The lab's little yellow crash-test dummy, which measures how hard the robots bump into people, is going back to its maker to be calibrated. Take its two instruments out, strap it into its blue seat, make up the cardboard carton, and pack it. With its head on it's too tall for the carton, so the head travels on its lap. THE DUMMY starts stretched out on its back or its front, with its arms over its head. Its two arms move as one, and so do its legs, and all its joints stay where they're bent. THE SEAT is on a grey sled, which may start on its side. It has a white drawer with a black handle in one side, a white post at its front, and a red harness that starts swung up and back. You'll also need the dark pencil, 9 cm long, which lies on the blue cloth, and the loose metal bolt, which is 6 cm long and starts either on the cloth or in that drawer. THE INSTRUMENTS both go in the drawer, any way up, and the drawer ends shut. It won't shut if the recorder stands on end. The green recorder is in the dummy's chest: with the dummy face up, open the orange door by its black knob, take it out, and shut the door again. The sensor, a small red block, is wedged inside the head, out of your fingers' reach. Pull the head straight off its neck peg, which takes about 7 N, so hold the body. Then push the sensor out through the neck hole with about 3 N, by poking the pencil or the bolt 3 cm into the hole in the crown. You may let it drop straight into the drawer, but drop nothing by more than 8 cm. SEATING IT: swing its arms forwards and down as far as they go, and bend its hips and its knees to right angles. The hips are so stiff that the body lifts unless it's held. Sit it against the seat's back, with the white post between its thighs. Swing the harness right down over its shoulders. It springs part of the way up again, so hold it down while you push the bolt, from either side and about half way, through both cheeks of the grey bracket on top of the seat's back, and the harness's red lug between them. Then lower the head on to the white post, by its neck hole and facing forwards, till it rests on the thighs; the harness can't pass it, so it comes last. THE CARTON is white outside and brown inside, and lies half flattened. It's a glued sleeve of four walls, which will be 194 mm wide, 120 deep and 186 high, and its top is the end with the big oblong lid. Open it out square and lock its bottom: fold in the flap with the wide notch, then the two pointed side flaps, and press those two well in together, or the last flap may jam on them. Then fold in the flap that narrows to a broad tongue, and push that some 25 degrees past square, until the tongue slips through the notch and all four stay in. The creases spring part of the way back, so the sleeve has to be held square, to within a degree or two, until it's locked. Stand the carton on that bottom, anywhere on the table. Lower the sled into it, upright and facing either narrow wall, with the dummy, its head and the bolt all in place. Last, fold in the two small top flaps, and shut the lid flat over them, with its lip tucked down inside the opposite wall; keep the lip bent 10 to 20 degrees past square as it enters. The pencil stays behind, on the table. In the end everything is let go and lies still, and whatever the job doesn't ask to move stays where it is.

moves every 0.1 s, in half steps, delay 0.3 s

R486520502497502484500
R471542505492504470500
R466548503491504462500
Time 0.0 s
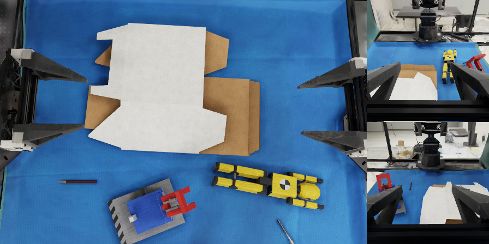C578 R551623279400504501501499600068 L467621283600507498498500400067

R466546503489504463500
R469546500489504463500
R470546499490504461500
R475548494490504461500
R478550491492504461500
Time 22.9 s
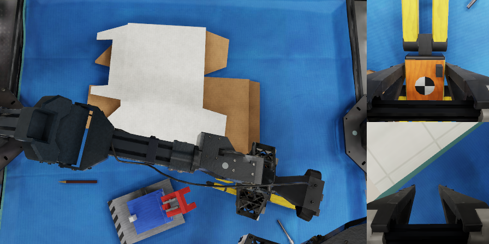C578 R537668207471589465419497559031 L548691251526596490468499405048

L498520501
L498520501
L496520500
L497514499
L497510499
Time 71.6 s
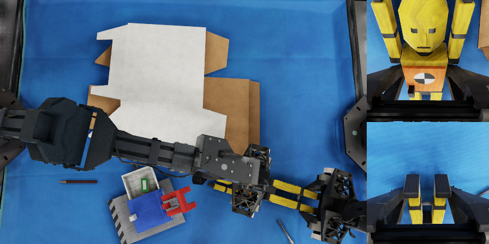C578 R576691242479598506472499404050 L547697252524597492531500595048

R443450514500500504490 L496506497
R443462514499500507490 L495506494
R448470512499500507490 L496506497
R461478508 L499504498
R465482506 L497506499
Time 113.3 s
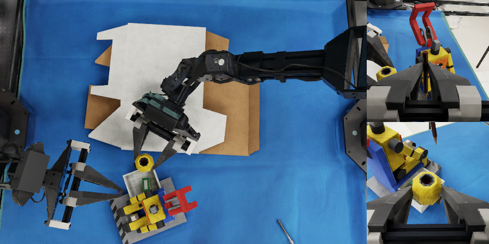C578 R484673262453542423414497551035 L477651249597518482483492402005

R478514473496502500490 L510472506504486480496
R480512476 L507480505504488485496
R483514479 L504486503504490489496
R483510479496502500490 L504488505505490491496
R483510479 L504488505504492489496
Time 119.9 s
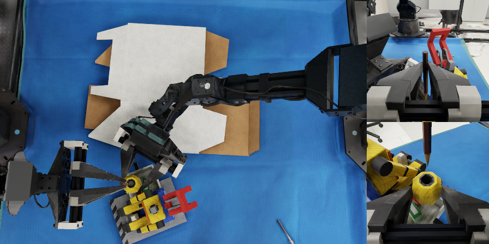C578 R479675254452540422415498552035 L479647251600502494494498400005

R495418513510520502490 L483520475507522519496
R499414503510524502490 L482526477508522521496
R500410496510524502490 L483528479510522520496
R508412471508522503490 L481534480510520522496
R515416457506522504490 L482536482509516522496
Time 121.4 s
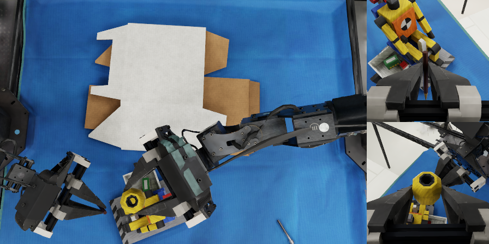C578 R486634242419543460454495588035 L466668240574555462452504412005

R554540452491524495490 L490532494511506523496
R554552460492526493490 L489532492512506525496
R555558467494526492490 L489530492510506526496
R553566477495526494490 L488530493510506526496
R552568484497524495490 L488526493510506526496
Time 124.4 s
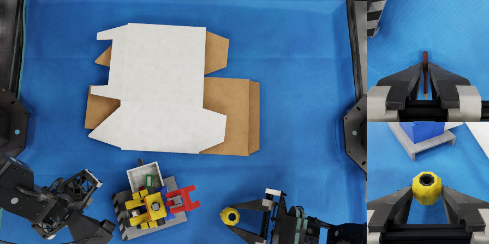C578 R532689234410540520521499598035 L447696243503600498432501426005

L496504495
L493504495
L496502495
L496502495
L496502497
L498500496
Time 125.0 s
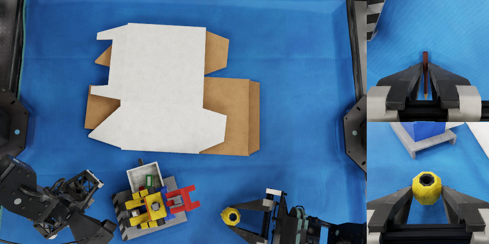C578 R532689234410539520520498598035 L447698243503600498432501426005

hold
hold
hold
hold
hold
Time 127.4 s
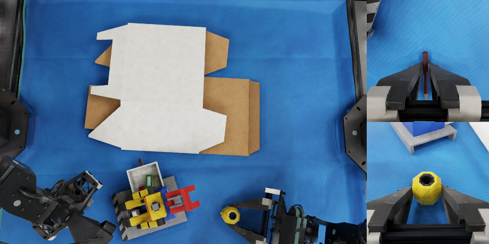C578 R532693235410538520520498598036 L446698243503600499433501426007

hold
R498496501
hold
R499496498
hold
R519490498 L503474501498500501500
R537482493 L504450500497500499500
R548478488 L527432496484502494489
R548478488 L547430497474504488489
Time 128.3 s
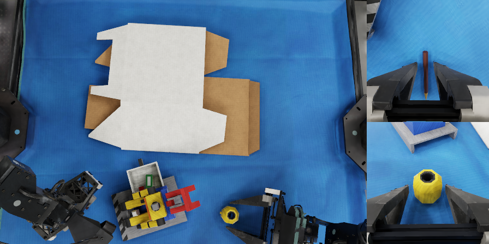C578 R533693235410539520521498598050 L446697243502600499433500426021

R535484494498498501500 L547446502475500490494
R524488508490494494490 L550444502472500489488
R517490521480490487490 L551440500469506486489
R512494521481490489493 L545448501473502486500
R510500517478492486487 L549446505472500484500
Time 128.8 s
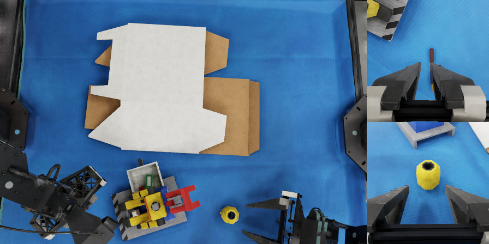C578 R541689233410539518519499598048 L452686242506599486430495429007

R511504510473490482488 L551440504469504482500
R509504505480492485494 L546450507474502484500
R510506502479494484500 L547446510473500482500
R513508494473494482500 L552440511469504477500
R511508495480494485500 L543452510476500483500
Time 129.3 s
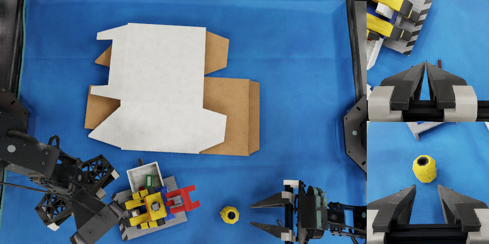C578 R544687235414550503512515598029 L461675242515593466425488435000

R507510492478496482500 L546452518475498481500
R512510483473496477500 L553444517472502474500
R514510478469498473500 L565436529466500467500
R514510473468498471500 L567438532465498468500
R513508467470498470500 L568446536465498468500
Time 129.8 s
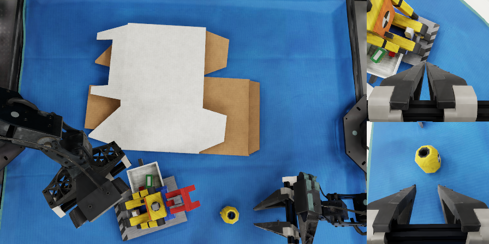C578 R547688233422561488512534593029 L470665245526581447420488442000

R508502465472500469500 L568456536463498469500
R504496458472502469500 L571468537463496469500
R504494458474504468500 L572476539463494469500
R506492457477506467500 L573490536463492469500
R508490456479508466500 L575500535463492469500
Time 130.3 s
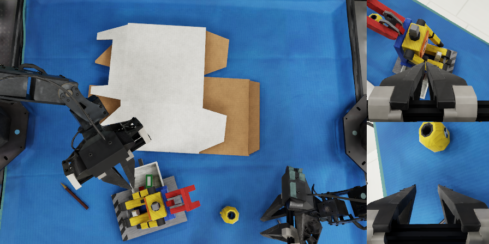C578 R550690227436572474522550584029 L483656251540560431416494446000

R509488458482510462500 L573518527466490470500
R510486460482512462500 L572532521466488472500
R503490474490510474500 L549522514478490482500
R506488475494510474500 L525504510487494491500
R510486471495510471500 L511492510495496494500
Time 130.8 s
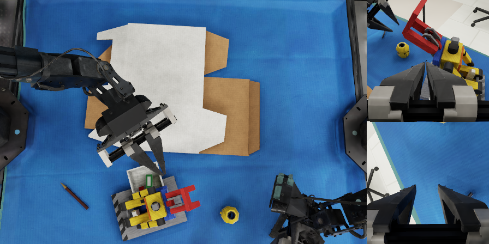C578 R554688218458583463544554572029 L499659257554529421417501444000

R517486472499510465500 L507492510497496495500
R524488471501512462500 L506492508
R527490474506514462500 L504494509
R532494478511516463500 L502494508
R534504488519516466500 L500496504
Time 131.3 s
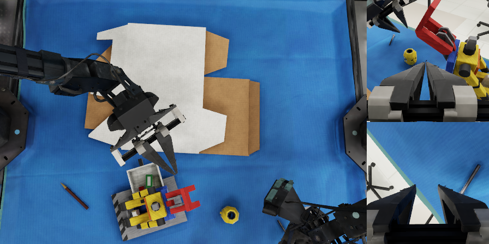C578 R558686215476590465565542563029 L502660257556523421418501442000

R535512494525514468500
R530516503527514474500
R522518509528512480500
R518518509523510484500
R511516508520506490500
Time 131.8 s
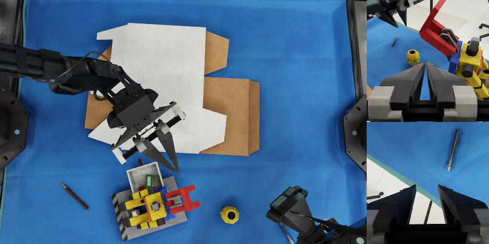C578 R565685213493597477580519557029 L502659258557522421419501441000

R506516508519506493500
R505514506517504494500
R506516508517504494500
R503514507518504496500
R502512504513504496500
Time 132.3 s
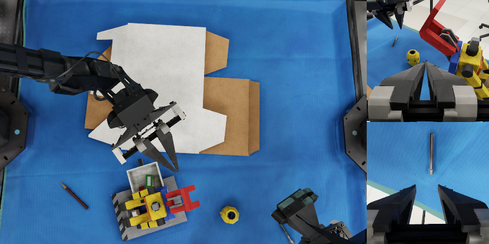C578 R568687217500600493585504552029 L502659258557522421419501441000

R502510499507502497500
R498506496
R499506494
R497506495
R499506494
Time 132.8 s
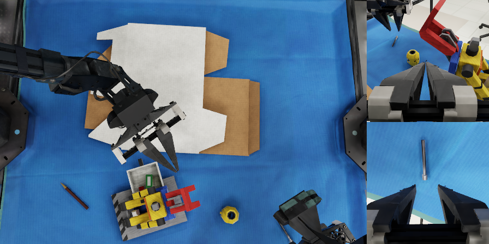C578 R569688219501600501587498550029 L502659258557522421419501441000

R500504496
R499504498
hold
hold
hold
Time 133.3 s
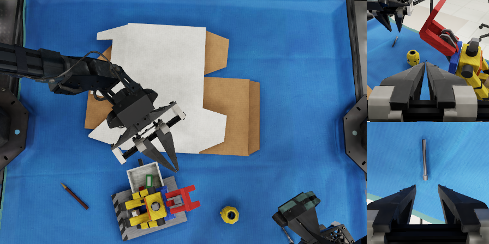C578 R569689218502600502587497550029 L502659258557522421419501441000

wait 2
R497516499 L516502488500504500500
R496528500501498502500 L528504475500508500500
R496526502 L527504474500510500500
R497522504 L525508468499510503500
R500522504 L524510471499506503500
R503522505 L523508473501504502500
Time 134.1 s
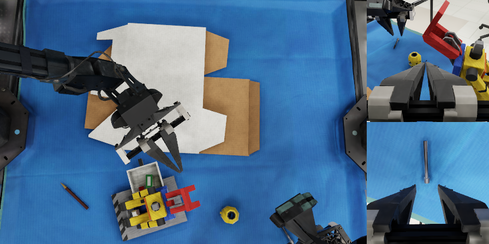C578 R568692218502600502586497550029 L505659256556521420418502443000

R503518507 L519508475
R504516509 L516508479
R504514509 L515508480
R504514509 L515508480
R504516509 L515508480
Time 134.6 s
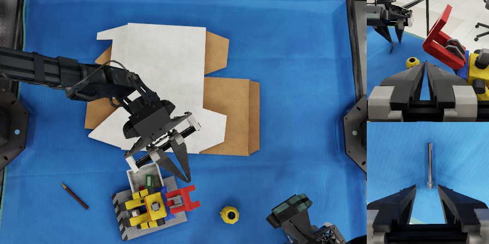C578 R567696217501600502586498550029 L508659252554522419416502445000

R504512509 L513506480
R504508509 L511504486
R504506509 L508504489
R504506509 L505504493
R504506509 L505502493
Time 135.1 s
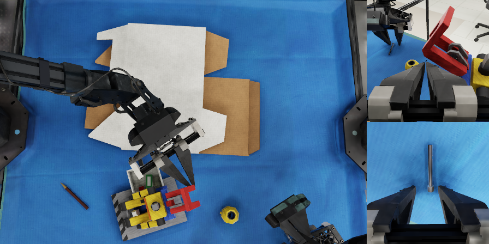C578 R567697217501600502586498550029 L510660250554522419416502445000

R504506509 L505504493
R504506509 L503504492
R503504507 L504504494
R503504507 L503502496
R503504507
R503504507
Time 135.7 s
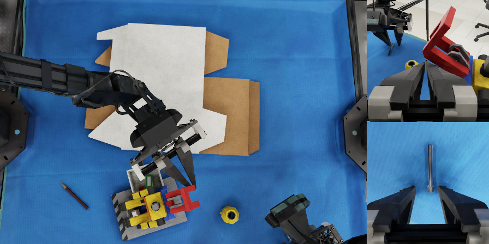C578 R567697217501600502586498550029 L510661249553522418416502446000

R503504507
R503504507
R503504507
R505504506501498497472 L496474497500502500500
R503504507501498497472 L493450495
R504506509501500497485 L474430488
R504506509502500499495 L458424482
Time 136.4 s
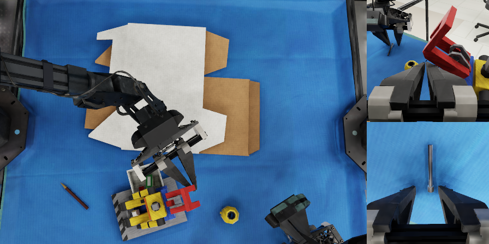C578 R567697217501600502586498551016 L511661249553522418416500446000

R505506511502500499495 L436444473
R503504507502500499495 L423464470
R504486509 L422492471
R504468509 L426514476
R500454504 L447530486
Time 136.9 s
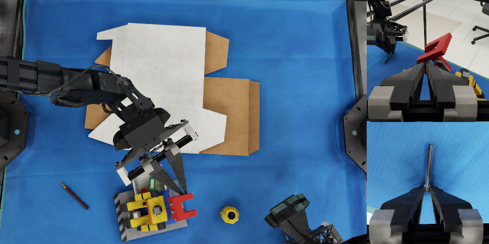C578 R567697217501600501586498551006 L502648245553522418416501446000

R488442499497502504495 L463534491
R458442487492504511495 L476530496
R432444479487506515495 L482530500
R421448478486506518495 L484532499
R416448483485508520495 L487524500
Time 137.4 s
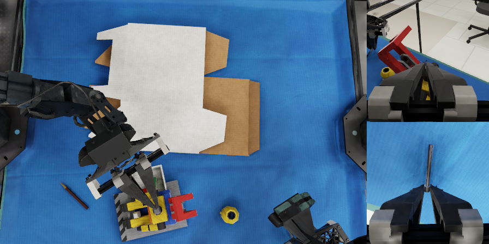C578 R568692218502600504586496551006 L492652241553521418416502446000

R416450483485506520495 L488516499
R412448483485506520495 L491512500
R437458488490504516495 L491512500
R437460493492504515495 L492510502
R428456493491504518495 L491512500
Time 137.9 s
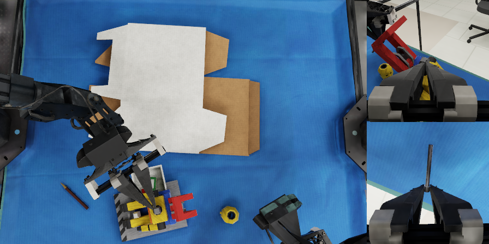C578 R554685215492600496588508546006 L491655241553521418416502446000

R414450493490506520495 L494508501
R437464497492504515495 L496504502
R437462499492504515495
R429454501491504518495
R419446503492506520495
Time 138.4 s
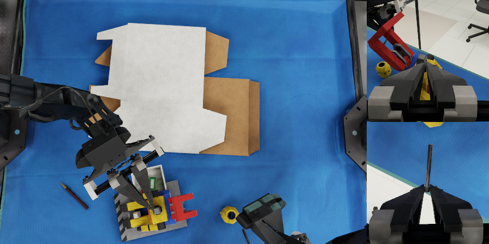C578 R539677214481598491589521541006 L490656241552522418416501446000

R437458504494504516495
R438456505494504516495
R435450507493504519495
R425444510493504521495
R437454513494504516495
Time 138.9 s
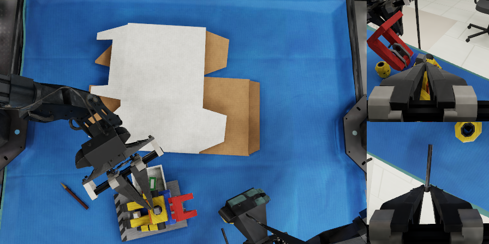C578 R528671215472595488588530536006 L490656241552522418415501447000

R445456511494504516495
R453458509496504515495
R459460507495502513495
R461460506495502513495
R466466508496502511495
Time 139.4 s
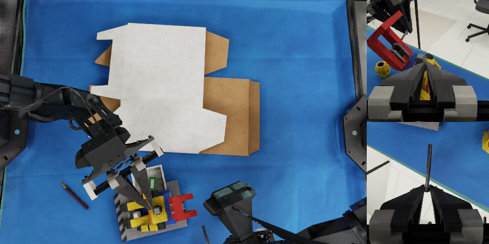C578 R517664217463592486586539532006 L490656241552522418415501447000

R469468504496500511495
R473472504498500510495
R473470504498500510495
R473470504498500510495
R472470507498502510495
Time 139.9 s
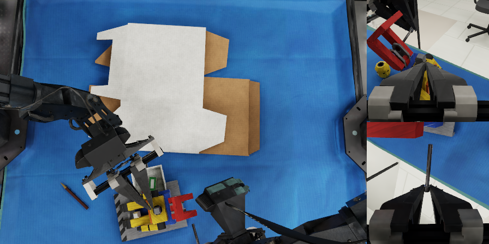C578 R512661218459590486585543530006 L490656241552522418415501447000

R478474504497500508495
R484478503497500508495
R487480502496500506495
R488480499498500505495
R489482501
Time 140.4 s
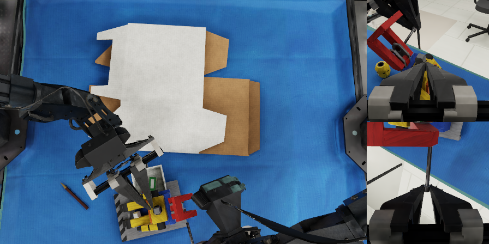C578 R510659219457589486584545529006 L490656241552522418415501447000

R489480501498500505495
R490484503
R494486501
R496490500
R497492499
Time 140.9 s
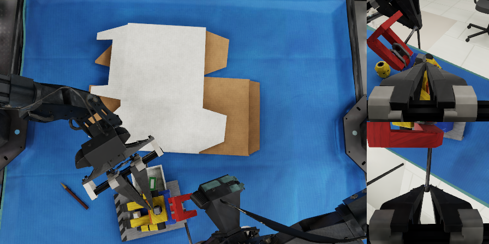C578 R509658219456589485584546529006 L490656241552522418415501447000

R498492501
R500494500
R501494502
R502496499
R500496500
R500494500
R502496499
R500496500
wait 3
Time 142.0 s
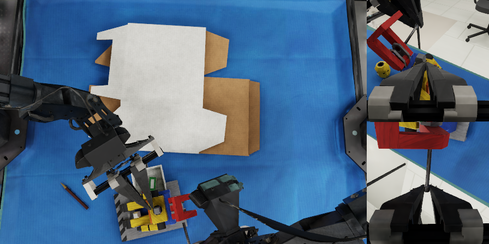C578 R508657219455588485583547529006 L490656241552522418415501447000

L492494529497506499500
L482488555497510499500
L487490551
L521494534497518499500
L551496518495534498500
L571498519492544497500
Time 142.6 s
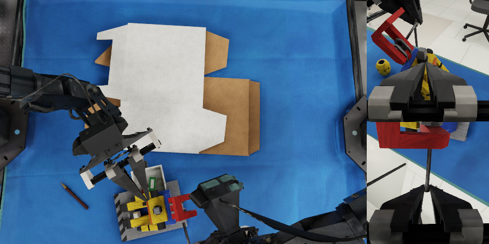C578 R508657219455588485583547529006 L488655248550521416414501449000

L578498523492546497500
L579500522492546497500
L578498520493546495500
L575500508495542494500
L565498497495538494500
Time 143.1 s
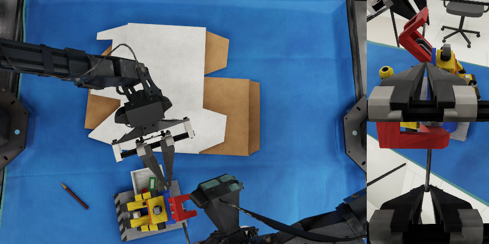C578 R508657219455588485583547529006 L501656251522516404403499477000

L544492490497526495500
L520490473498514496500
L509488463500506496500
L504486458
L505486464
